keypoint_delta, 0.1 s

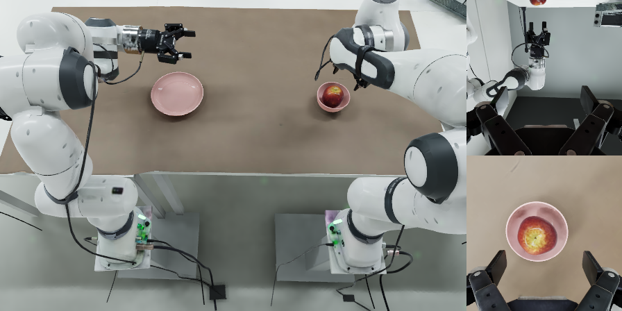R 383 895 687, 4 100 4, 65 0 -76, 87. L -124 808 764, 100 0 -9, 9 0 100, 86. Camera 1045, 0 91 42, 100 0 0

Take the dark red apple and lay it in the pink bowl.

R496472505485499499494503495 L500500500501500505500500496
